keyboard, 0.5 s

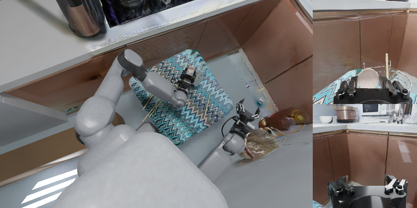R 540 874 247, 57 27 77, 80 0 -59, 88. L 237 981 514, 38 37 85, 91 1 -41, 47. Camera 1148, 0 96 26, 100 0 0

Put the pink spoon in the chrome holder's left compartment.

L> f6 s1 x45
